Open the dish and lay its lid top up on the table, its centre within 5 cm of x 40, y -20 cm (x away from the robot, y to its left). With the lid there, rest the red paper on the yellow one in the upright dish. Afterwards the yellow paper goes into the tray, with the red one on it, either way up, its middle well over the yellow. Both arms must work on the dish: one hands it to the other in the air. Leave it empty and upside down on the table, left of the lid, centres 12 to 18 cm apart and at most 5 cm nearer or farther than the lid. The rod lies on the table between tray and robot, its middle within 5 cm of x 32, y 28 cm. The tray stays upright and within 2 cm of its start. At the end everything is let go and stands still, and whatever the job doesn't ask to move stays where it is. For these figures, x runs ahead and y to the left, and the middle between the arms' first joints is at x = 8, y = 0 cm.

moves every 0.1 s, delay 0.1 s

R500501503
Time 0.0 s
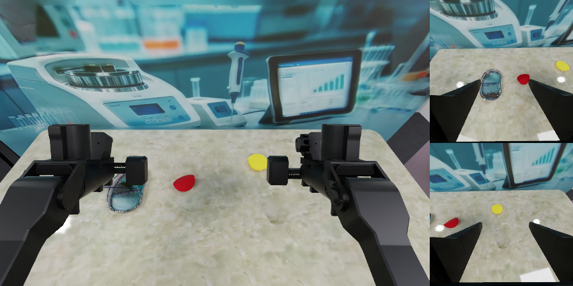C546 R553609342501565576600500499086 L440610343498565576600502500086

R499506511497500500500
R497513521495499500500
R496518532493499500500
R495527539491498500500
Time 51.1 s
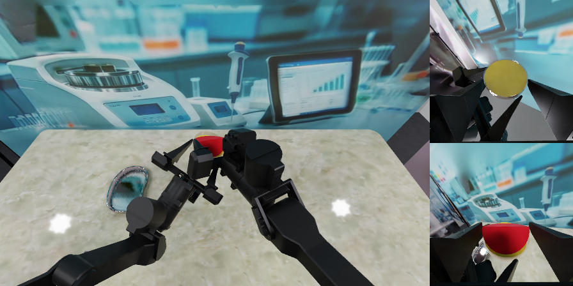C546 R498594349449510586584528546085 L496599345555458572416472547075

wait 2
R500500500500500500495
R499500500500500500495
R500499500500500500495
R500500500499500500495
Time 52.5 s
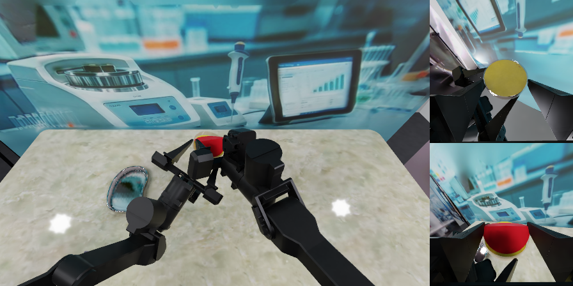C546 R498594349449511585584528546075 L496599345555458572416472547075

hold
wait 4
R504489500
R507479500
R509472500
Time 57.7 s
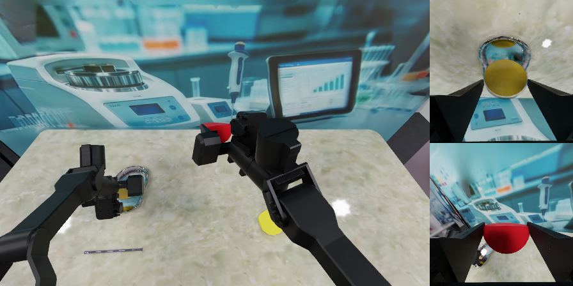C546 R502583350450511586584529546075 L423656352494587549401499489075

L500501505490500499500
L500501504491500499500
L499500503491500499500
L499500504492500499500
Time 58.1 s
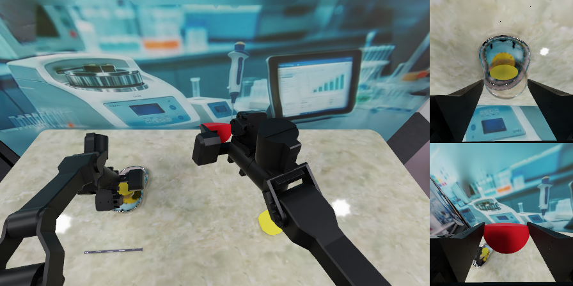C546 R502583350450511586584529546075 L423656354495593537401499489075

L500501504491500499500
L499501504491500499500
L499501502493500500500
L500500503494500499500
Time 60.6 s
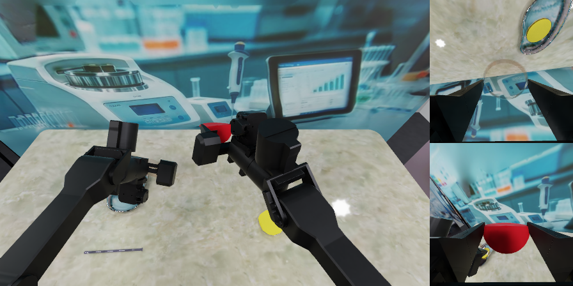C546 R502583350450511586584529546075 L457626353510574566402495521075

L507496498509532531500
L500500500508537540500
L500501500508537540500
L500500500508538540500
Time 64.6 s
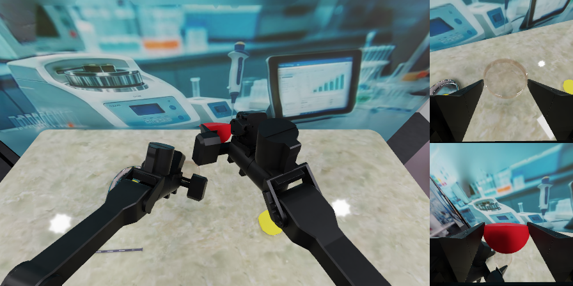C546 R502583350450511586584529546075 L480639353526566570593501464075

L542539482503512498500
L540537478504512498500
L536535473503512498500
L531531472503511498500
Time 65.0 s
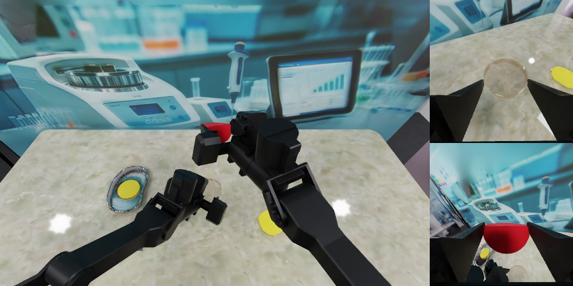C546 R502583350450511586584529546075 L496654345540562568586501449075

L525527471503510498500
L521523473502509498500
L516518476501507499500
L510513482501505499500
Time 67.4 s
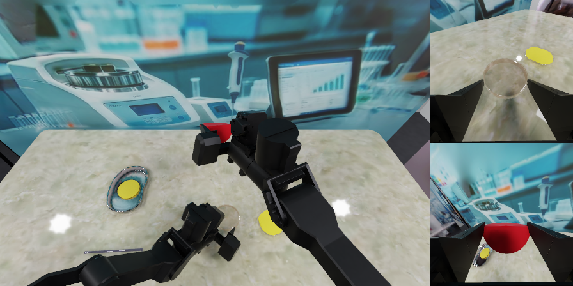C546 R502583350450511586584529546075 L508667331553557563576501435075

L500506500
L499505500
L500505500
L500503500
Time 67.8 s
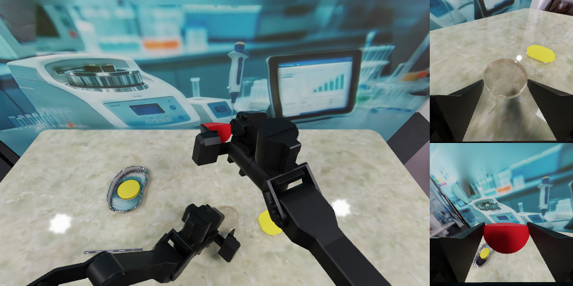C546 R502583350450511586584529546075 L508669331553557563576501435075

L500503500
L500505500
L499506500
L499505499
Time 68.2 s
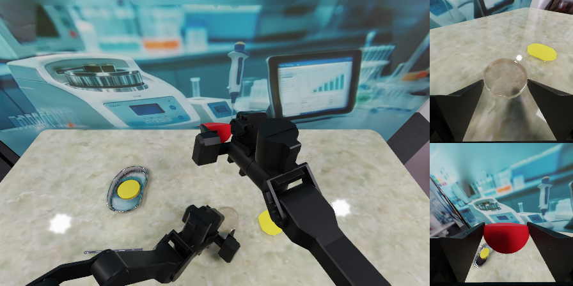C546 R502583350450511586584529546075 L508670331553557563576501435075

L500505500
L500505500
L500505500
L500504500
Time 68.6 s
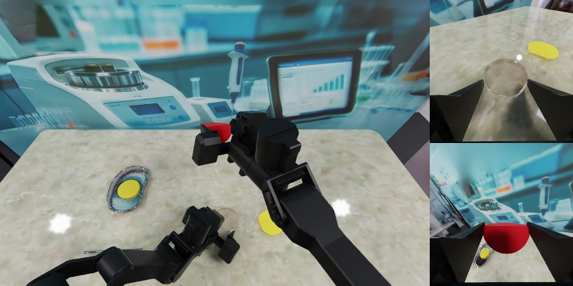C546 R502583350450511586584529546075 L508672331553557563576501435075

L499502500
hold
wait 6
L499500500500500500514
L500499500500500500511
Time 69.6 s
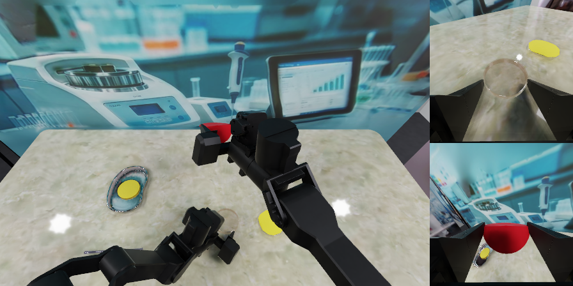C546 R502583350450511586584529546075 L508673330553557563576501435076

L500499500500500500508
hold
L495483495
L491465489
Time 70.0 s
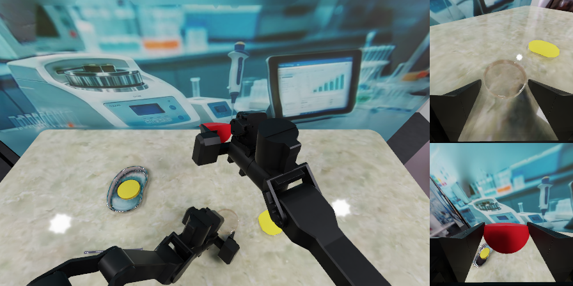C546 R502583350450511586584529546075 L508671330553557563576501435084

L478465487499498500500
L468472489500495500500
L464477489500494500500
L464476489500493500500
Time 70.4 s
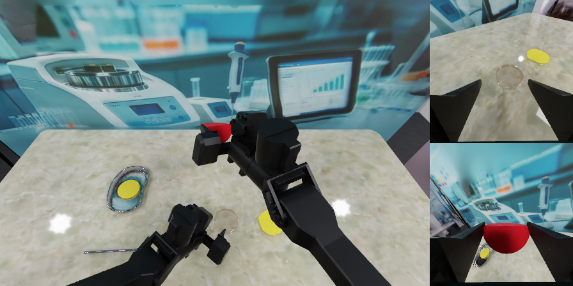C546 R502583350450511586584529546075 L498659326550557566579501439084

L464476488499493500500
L463477489500492500500
L463476489500491500500
L464476489500491500500
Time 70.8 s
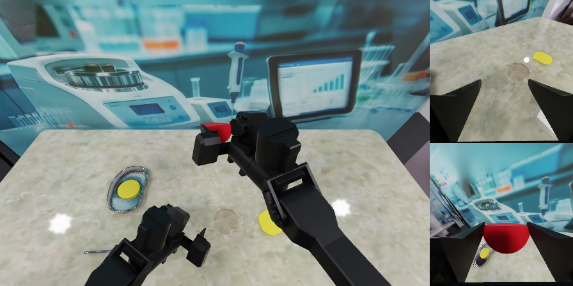C546 R502583350450511586584529546075 L484649322543557570585501447084

L464476488500490500500
L464475489500489500500
L463475489500488500500
L463475489500488500500
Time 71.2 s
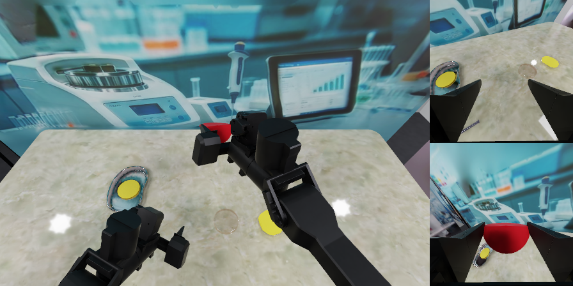C546 R502583350450511586584529546075 L469639317532557576592502460084

L463476489500487500500
L463475489500486500500
L464475489500485499500
L463476489500484500500
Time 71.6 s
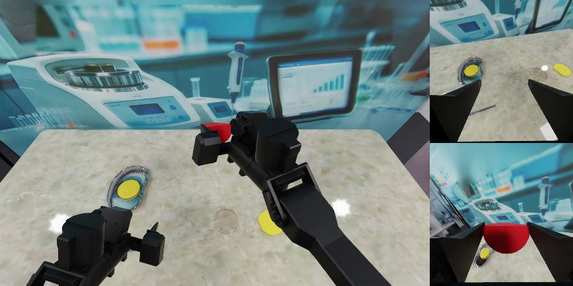C546 R502583350450511586584529546075 L454629313516557581598502479084

L463476489500483500500
L462476488500482500500
L463475489500481500500
L463476489499480500500
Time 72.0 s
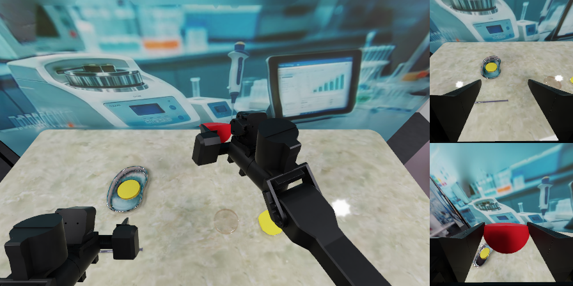C546 R502583350450511586584529546075 L439619309496557582600501503084

L463475488500480500500
L462475488500480500500
L478486493500488500500
L494496498500496500500
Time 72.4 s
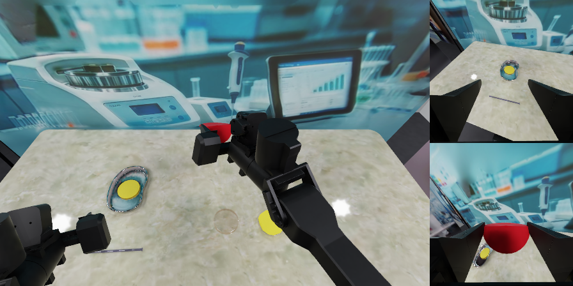C546 R502583350450511586584529546075 L425609304474555579595502530084

L500501501
hold
hold
hold
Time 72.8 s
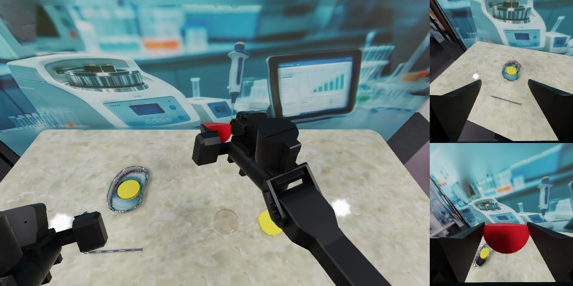C546 R502583350450511586584529546075 L424608304473555579595502532084

hold
R497501502
R492504507500498498500
R481508514499497497500
R471513520498496496500
R461518524498495495500
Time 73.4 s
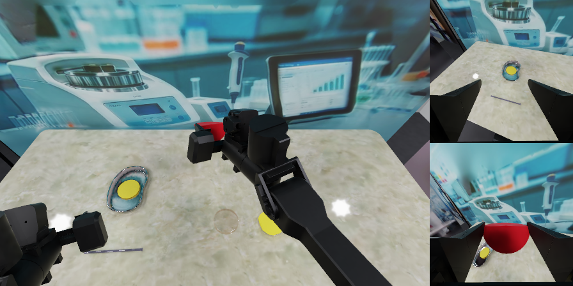C546 R496586353447513584583527548075 L424608304473555579595502532084

R453524527499494494500
R446532529499493493500
R439540528498492492500
R434547525498492491500
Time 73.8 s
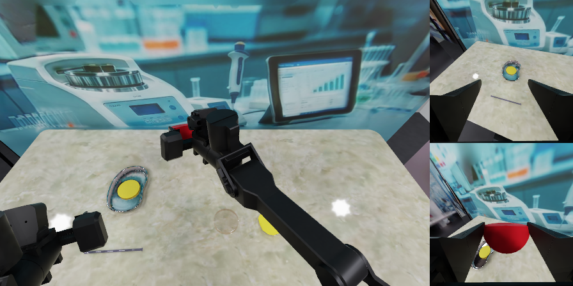C546 R477598364441520578581521555075 L424608304473555579595502531084

R431555520499491491500
R431561515499491491500
R432565508499491491500
R436567502500492491500
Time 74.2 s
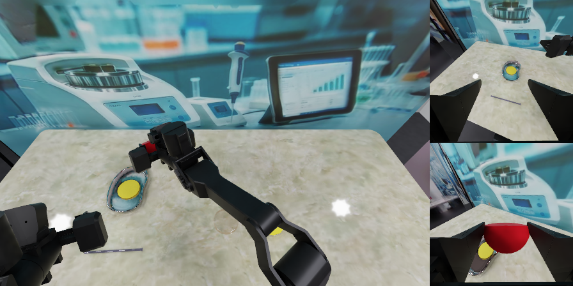C546 R450621370435530570575512565075 L424608304473555579595502531084

R442567498500492492500
R449563494500493493500
R457557490500494494500
R466547490501494495500
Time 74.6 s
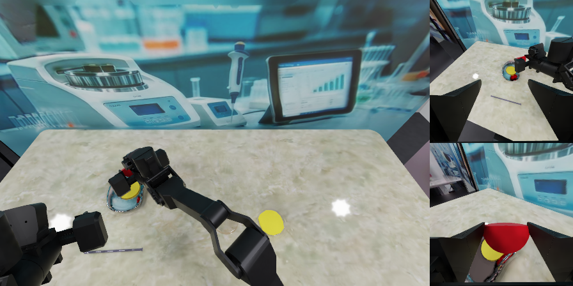C546 R428648368431537562568504573075 L424608304473555579595502531084

R475536491501496496500
R486522495500498497500
R495509498
hold
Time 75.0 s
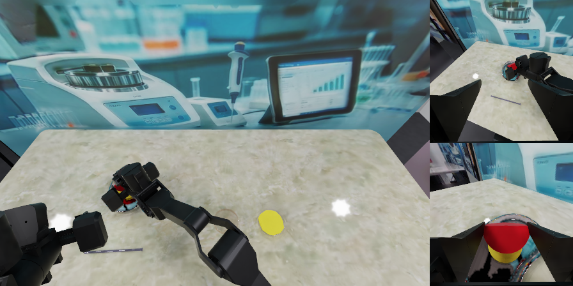C546 R420661364430541559564501577075 L424608304473555579595502531084

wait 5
R500503500
R499505500
R499507499
R499506500
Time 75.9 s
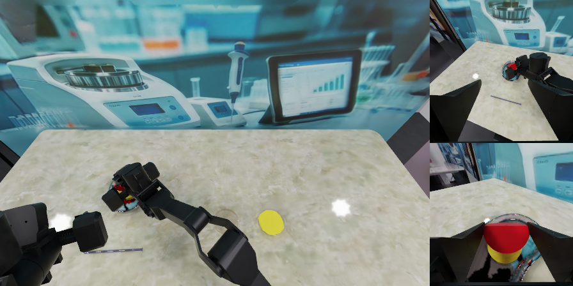C546 R420662365430540559564500576075 L424608304473555579595502531084

R499505500
R499505500
R500504500
R500505499
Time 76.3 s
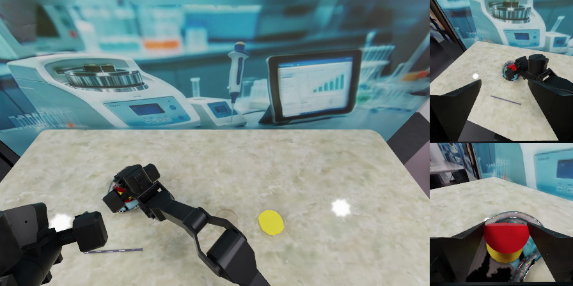C546 R420664365430541559564500576075 L424608304473555579595502531084

R500505500
R499505500
R500505501
R499505500
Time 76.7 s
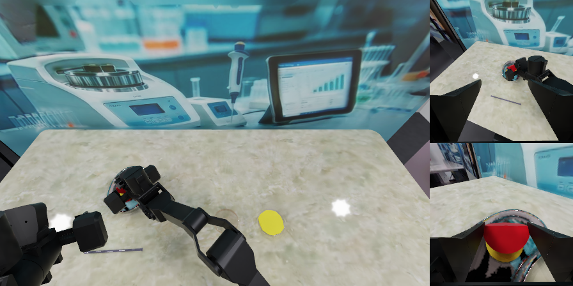C546 R420665365430541559564501576075 L424608304473555579595502531084

R500506500
R500505500
R500505500
R500503500
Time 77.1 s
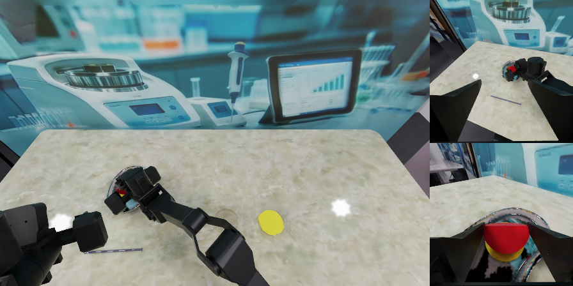C546 R420667365430541559564500576075 L424608304473555579595502531084

R500503500
hold
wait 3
R500499500500500500514
R500500500500500500511
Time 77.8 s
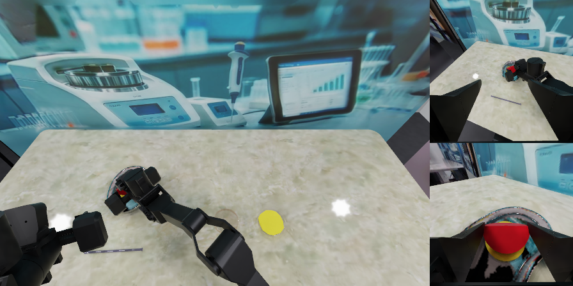C546 R420668365430541559564500577077 L424608304473555579595502531084

R500500500500500500507
hold
R502482500
R502465498
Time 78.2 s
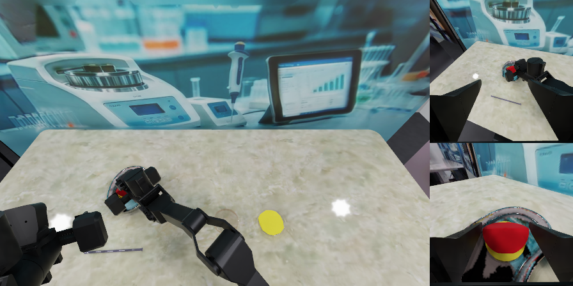C546 R420667365430541559564500576085 L424608304473555579595502531084

R512462490
R522467482
R528476477
R528475476
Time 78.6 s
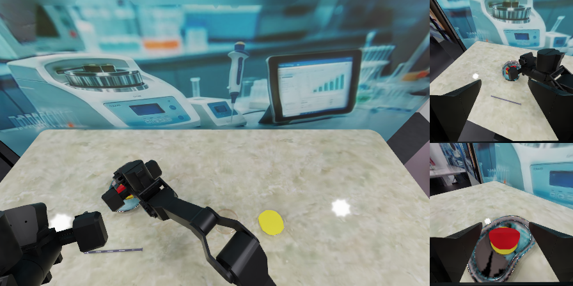C546 R425653360430541559564500576085 L424608304473555579595502531084

R528473477
R528473476
R517484485
R506496495
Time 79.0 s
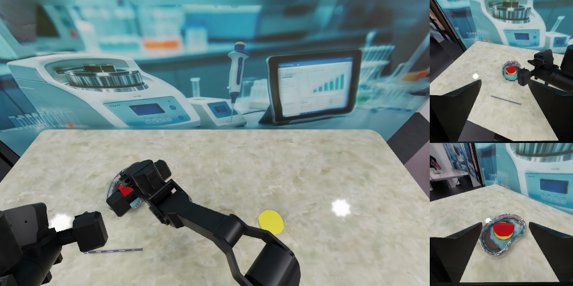C546 R435641351430540559564500576085 L424608304473555579595502531084

hold
hold
hold
hold
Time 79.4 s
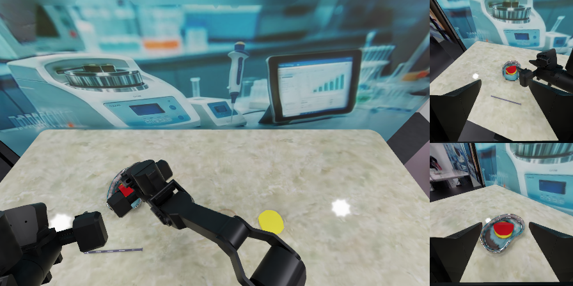C546 R436641351430540559564500576085 L424608304473555579595502531084

hold
hold
hold
hold
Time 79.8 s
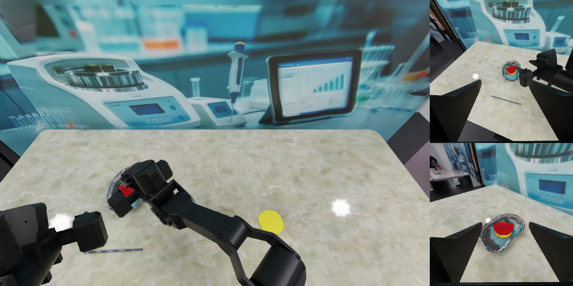C546 R436641351430540559564500576085 L424608304473555579595502531084

hold
hold
hold
hold
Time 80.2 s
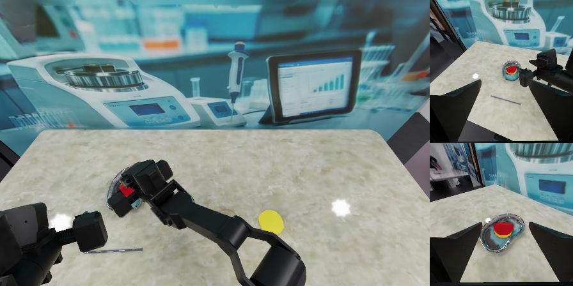C546 R436641351430540559565500576085 L424608304473555579595502531084

hold
hold
hold
hold
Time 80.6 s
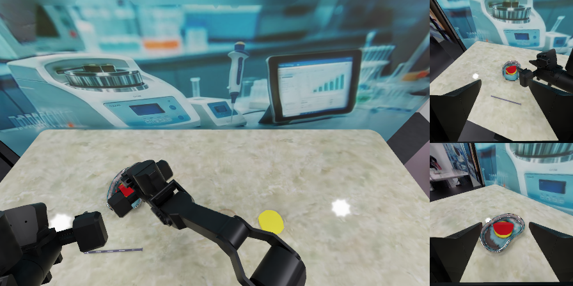C546 R436641351430540559565500576085 L424608304473555579595502531084

done
